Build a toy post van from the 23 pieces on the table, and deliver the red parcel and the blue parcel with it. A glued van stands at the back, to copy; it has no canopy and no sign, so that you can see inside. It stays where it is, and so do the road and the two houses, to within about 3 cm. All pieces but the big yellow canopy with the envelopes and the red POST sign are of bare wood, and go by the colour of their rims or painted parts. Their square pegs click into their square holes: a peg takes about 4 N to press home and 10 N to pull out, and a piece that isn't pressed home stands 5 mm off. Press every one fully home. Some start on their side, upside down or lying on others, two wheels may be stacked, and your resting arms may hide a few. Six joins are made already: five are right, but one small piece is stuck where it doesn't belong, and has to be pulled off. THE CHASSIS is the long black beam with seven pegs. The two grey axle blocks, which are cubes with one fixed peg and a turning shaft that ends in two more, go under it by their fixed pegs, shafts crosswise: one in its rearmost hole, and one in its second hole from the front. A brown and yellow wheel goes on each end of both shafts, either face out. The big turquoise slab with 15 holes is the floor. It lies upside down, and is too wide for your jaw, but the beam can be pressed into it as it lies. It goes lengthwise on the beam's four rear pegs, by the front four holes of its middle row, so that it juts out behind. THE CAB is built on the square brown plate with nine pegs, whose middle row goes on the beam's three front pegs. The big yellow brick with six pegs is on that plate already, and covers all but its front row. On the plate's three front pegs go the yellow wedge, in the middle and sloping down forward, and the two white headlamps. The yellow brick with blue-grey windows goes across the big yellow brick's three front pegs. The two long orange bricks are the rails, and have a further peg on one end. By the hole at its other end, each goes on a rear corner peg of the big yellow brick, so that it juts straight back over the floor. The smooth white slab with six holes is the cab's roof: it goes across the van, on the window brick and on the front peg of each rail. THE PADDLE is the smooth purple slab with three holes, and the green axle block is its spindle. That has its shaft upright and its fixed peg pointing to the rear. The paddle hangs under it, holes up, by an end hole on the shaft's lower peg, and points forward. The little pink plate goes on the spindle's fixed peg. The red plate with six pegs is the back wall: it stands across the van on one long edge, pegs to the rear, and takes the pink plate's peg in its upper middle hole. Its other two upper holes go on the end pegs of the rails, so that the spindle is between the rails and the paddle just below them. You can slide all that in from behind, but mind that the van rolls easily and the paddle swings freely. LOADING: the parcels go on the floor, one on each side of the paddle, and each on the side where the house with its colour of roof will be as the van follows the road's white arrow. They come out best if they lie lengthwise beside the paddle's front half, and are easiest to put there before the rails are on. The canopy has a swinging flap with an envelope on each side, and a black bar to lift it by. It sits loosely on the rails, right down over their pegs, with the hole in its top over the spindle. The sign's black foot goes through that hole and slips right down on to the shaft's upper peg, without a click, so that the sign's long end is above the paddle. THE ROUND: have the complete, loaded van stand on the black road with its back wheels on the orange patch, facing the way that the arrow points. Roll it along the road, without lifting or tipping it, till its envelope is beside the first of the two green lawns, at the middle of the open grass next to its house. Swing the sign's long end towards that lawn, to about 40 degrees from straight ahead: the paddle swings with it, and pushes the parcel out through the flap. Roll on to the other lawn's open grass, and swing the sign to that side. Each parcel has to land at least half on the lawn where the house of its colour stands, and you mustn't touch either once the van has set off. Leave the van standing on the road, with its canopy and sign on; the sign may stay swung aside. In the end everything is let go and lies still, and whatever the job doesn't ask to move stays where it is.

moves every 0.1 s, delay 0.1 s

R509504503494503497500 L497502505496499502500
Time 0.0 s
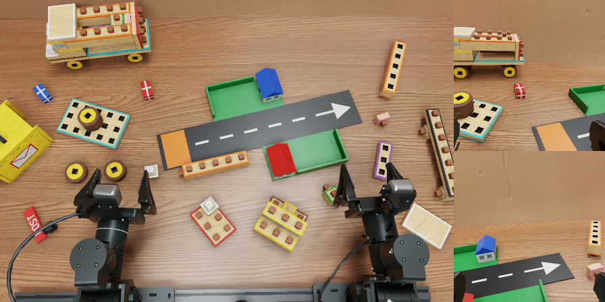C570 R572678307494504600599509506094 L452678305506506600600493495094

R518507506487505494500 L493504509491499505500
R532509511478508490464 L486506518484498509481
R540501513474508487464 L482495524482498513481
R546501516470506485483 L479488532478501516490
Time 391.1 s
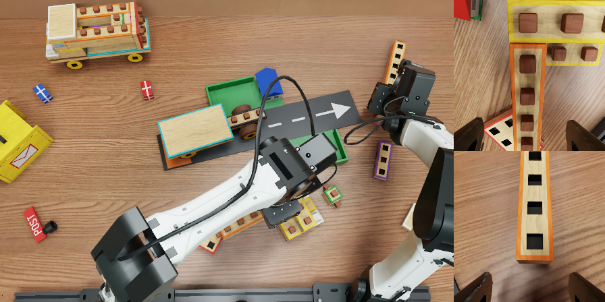C570 R605709363524572565594500466057 L525693290502600500545499411060

hold
L499501500
L499501500
L499501500
R503505505500500500500
R506510510501501500500
R505510508
R505508508
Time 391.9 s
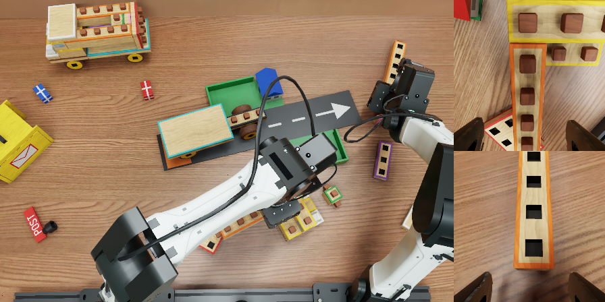C570 R606712365524573565594500466057 L525693290502600500545499411060

R504504510
R505503511
R504505509
R503503507
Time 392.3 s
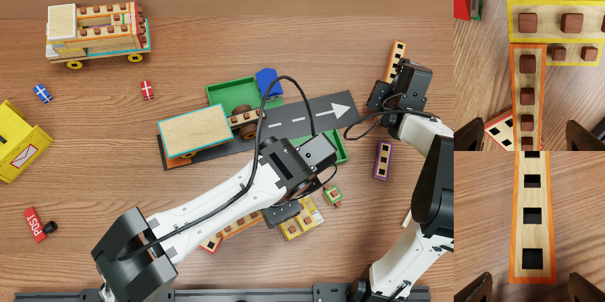C570 R607715368524572565594500465057 L525693290502600500545499411060

R503502507
R503502508
R503503508
R502503506
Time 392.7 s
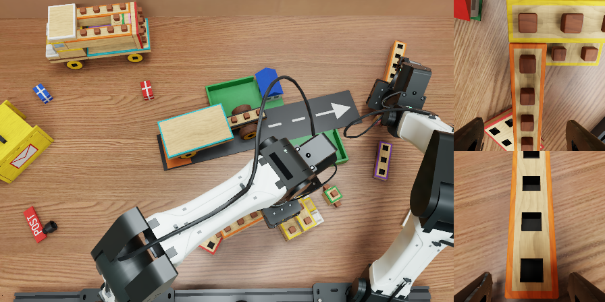C570 R607716369524572565594500465057 L525693290502600500545499411060

R501500504
R501498503
R501497503
R501498503
R501498503
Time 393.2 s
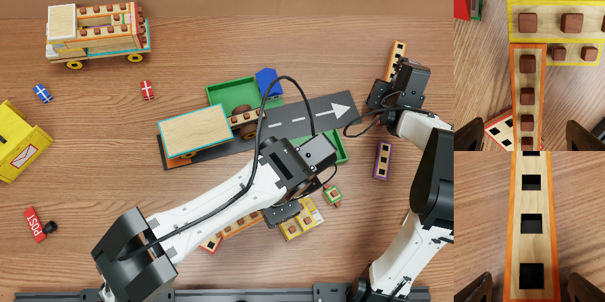C570 R608717370524572565594500465057 L525693290502600500545499411060

R500499502
hold
R500500501500499499460
R500500500500499499460
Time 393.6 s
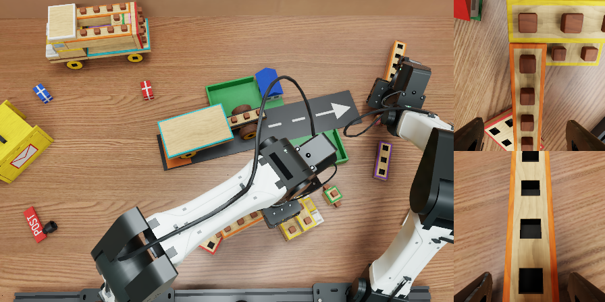C570 R608716370525571565594500465036 L525693290502600500545499411060

R500500500500499499465
R499500500500499499470
R499500500500499500470
R500500500500499500470
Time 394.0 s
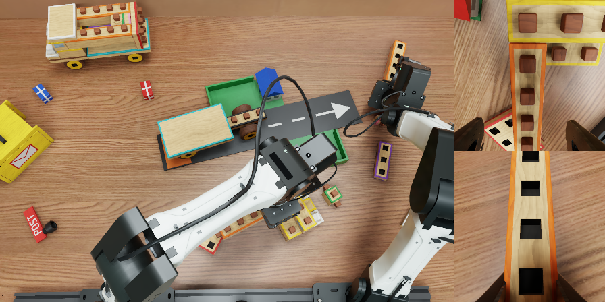C570 R608716370525571566594500465031 L525693290502600500545499411060

hold
hold
hold
hold
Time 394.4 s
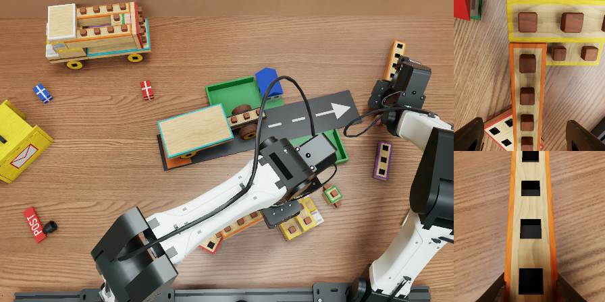C570 R608716370525571566594499466031 L525693290502600500545499411060

R499492499 L496496502500501491500
R499485499 L493491505501503482500
R489471491500499507490 L488479509505507469491
R479457483501499513490 L486469511509511461491
R462448471502498524490 L484467509514516459495
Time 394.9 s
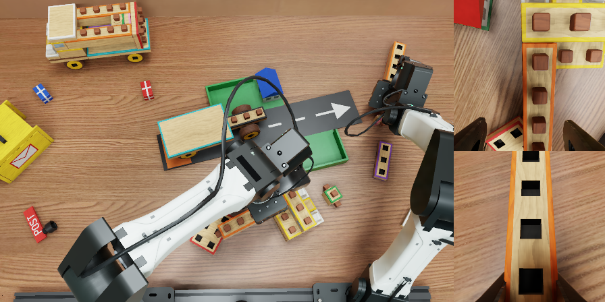C570 R606714367521575562594502466031 L521690294529596507542494409052

R449444464504498534490 L486469506518520460500
R438450456501498541490 L486473503524522464500
R433456453498499545490 L487473502529523466500
R430461450494500547490 L487472501535524470500
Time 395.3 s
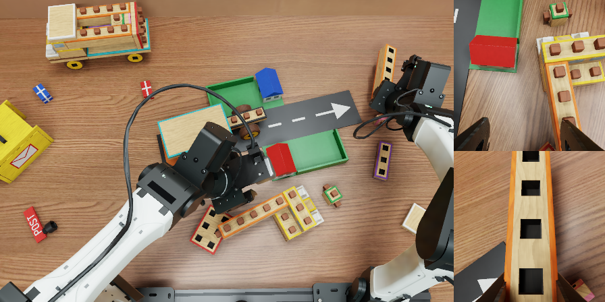C570 R591698355494578562589533467031 L514681300567570524528506404052

R427462449491500548490 L488472501539524474500
R426463448487500548490 L497479499535521481500
R424463446483499548490 L505487499529518487500
R422464445479498548490 L512497498516513493500
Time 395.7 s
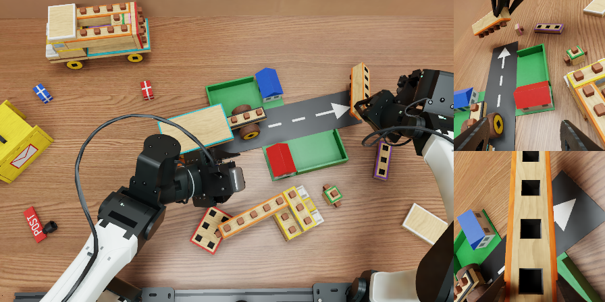C570 R573688340460576552566563458031 L511673304586538534517541411052

R423465443476498547490 L513503499507508497500
R424466442472498545490 L510506499501505499500
R425466440468498544490 L507504498499504499500
R426467439464497542490 L505502498499503499500
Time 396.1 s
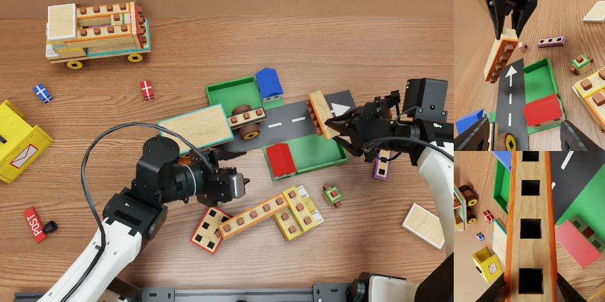C570 R551679325430563533537572441031 L513673304589534532514547413052

R428469437460497541490 L504501498
R438475442462496535490 L504500498
R448479448464496530490 L504501498
R468484464474498520490 L503500498
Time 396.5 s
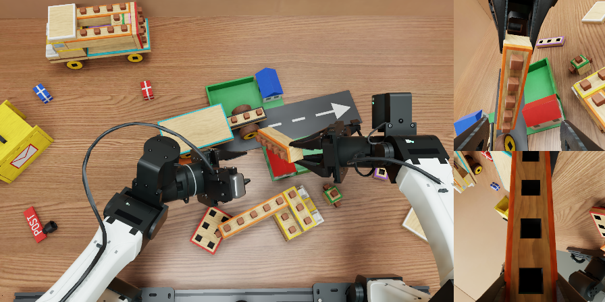C570 R531673310411543513517559421031 L514673304589533531513546412052

R482488475481499513490 L502500498
R492492484488499508490
R494494486493498505490
R495496486495498504490
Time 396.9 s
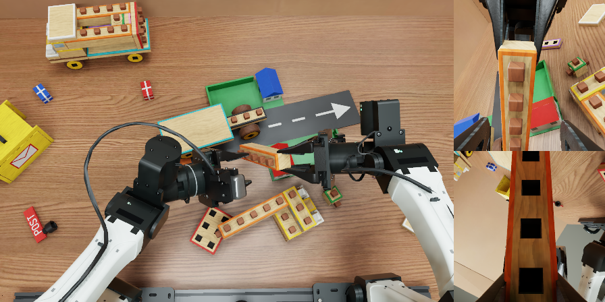C570 R528671307407537509512550414031 L514673304590533529512546412052

R495497487496498504490
R496497489497498503490
R498497493
R499499496
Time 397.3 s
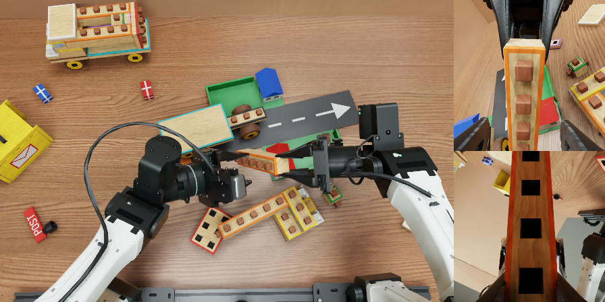C570 R527670305406534506511547413031 L514673304590533529512546412052

R500500498
hold
hold
hold
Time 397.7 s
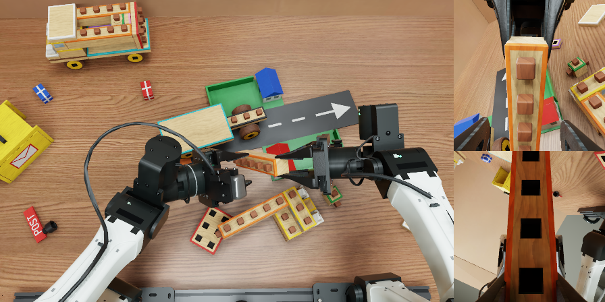C570 R527670304406533506511547412031 L514673304590533529512546412052

hold
L508503503501500500500
L516505505501501499500
L513507504
L511507505
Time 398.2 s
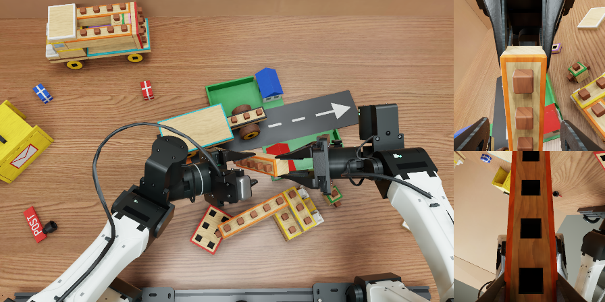C570 R527670304406534506512547412031 L519675304591531527509548413052

L511504506
L511505506498497500500
L509503507498497500500
L507500507499497500500
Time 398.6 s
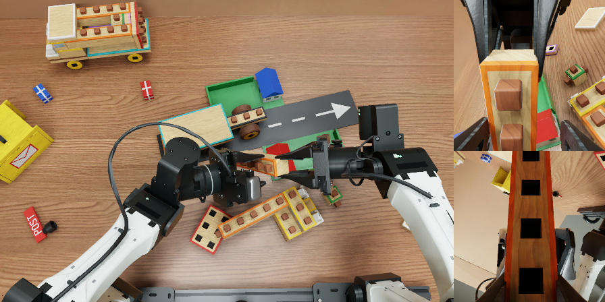C570 R527670304406534505512547413031 L522677304591532526509547412052

L507499508500497500500
L508497509500497500500
L508497509
L508495509
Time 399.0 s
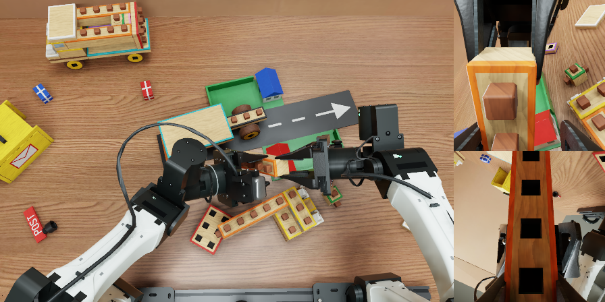C570 R527670304406534505512546412031 L524679304590533527509546412052

L507492508
L505490507
L504489506
R499498501 L504489506
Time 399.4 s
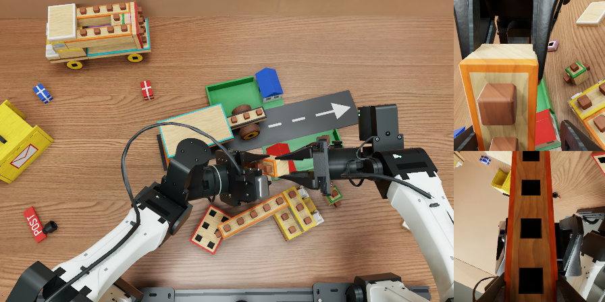C570 R527670304406534506512546412031 L525680305590534527510546412052

R499498501 L504489506
L504489506
L503490506
L501493505
L500497503
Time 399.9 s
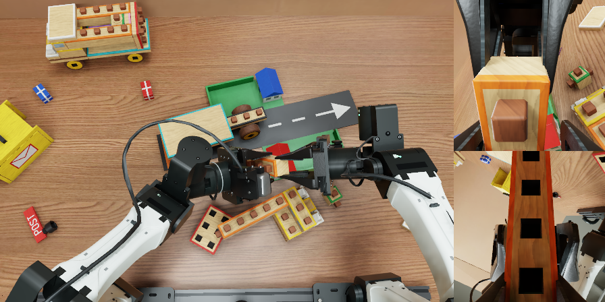C570 R527670304406534505512547412031 L526677306591532528510546412052

L499499502
hold
L497501503
L495501505501499500500
L496502504
L496501503
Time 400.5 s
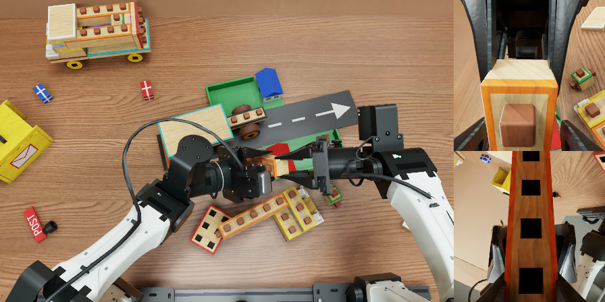C570 R527670304406534505512547413031 L526677306590532528511546412052

L496501503
L497500503501500500460
L497500502501500500460
L497500502501500500469
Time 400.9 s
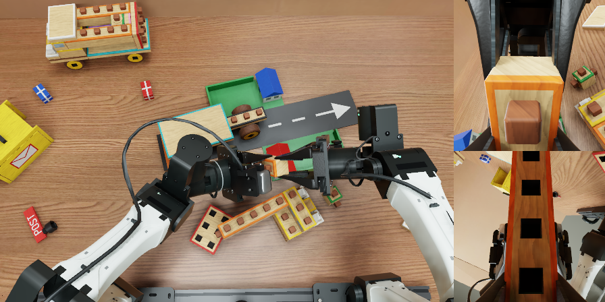C570 R527670304406534505512547412031 L526678307590532529511547412031

L498500501501500500469
L498500501501500500469
L498500501
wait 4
R500500499500500500532
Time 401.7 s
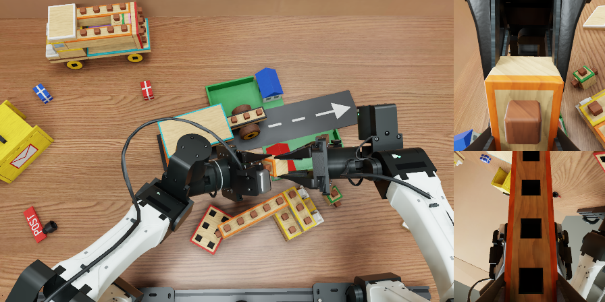C570 R526670304406534505512547413031 L526677307590532529511547412031

R500500499500500500532
R501501499500500500525
R501502500 L503501495
R501502500 L504501495
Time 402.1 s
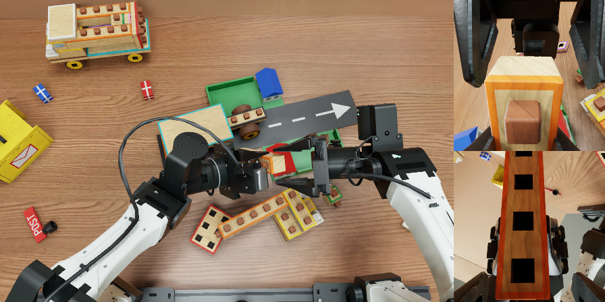C570 R526669304406533505512547413061 L524677308590532530512548413031

R501502500 L503501496
R508500500 L496503497
R515497499 L490504497498501500490
R522493502 L487496494494500501490
R524490504506499500500 L486487491489499503490
